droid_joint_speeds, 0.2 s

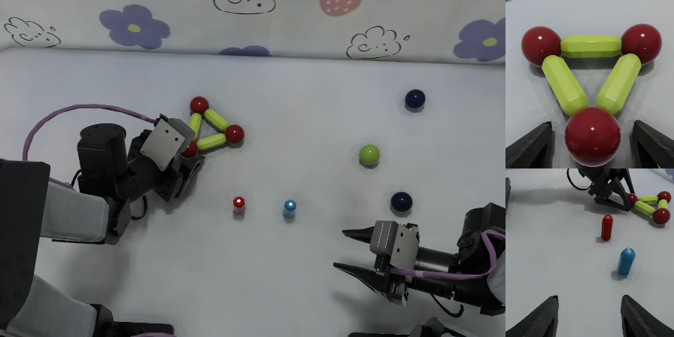R joints -22 72 18 -51 -68 -107, 145 -121 97, 26 89 -37, 96 -28 0, 43. L joints -1 101 18 41 29 25, 321 142 19, 64 -50 -58, -62 -78 -1, 55. Camera 48 1 721, 33 3 -94, 4 -100 -2

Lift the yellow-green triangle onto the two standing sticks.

[0.00, 0.00, 0.00, 0.00, 0.00, 0.00, 0.51, 0.00, 0.00, 0.00, 0.01, -0.01, 0.00, 0.82]
